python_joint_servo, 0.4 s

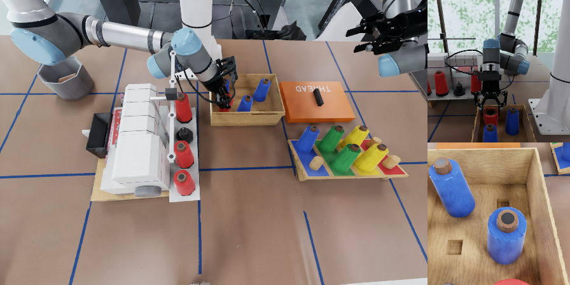R joints 20 -44 87 -58 108 -5, 338 120 109, 1 50 -87, 100 -2 0, 64. L joints -74 -86 -94 -237 -151 -53, 309 486 357, -2 -93 -38, -100 2 0, 70. Camera 801 6 705, -41 7 -91, 6 100 5
right.servo_j([0.353, -0.771, 1.512, -1.016, 1.881, -0.087])
right.gripper.move(0.064)
left.servo_j([-1.287, -1.509, -1.638, -4.136, -2.642, -0.925])
left.gripper.move(0.070)

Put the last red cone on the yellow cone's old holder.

right.servo_j([0.365, -0.764, 1.582, -1.105, 1.891, -0.093])
right.gripper.move(0.024)
